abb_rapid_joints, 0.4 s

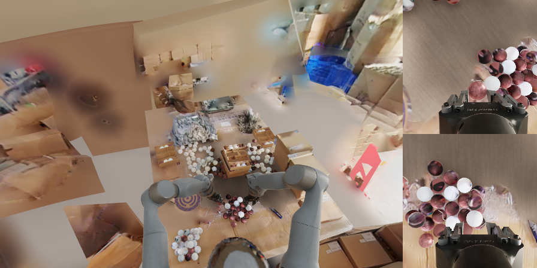R joints -132 -70 46 89 155 -33 11, 475 -258 87, -1 0 -100, 16 -99 0, 45. L joints 155 82 -70 -65 -144 35 3, 528 -71 56, 1 -41 -91, -48 -80 36, 36. Camera -51 68 1310, 70 -4 -71, -8 -100 -2
T_ROB_R: MoveAbsJ [-131.9,-70.1,45.8,89.0,155.1,-33.3,10.8], vmax, fine, tool0;
T_ROB_R: g_MoveTo 45.1;
T_ROB_L: MoveAbsJ [154.8,82.4,-70.2,-64.8,-144.2,34.8,3.0], vmax, fine, tool0;
T_ROB_L: g_MoveTo 36.0;

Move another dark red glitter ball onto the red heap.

T_ROB_R: MoveAbsJ [-132.8,-70.2,45.9,88.3,154.9,-33.0,10.7], vmax, fine, tool0;
T_ROB_R: g_MoveTo 45.6;
T_ROB_L: MoveAbsJ [155.4,82.6,-70.1,-64.4,-143.9,34.6,3.2], vmax, fine, tool0;
T_ROB_L: g_MoveTo 25.2;
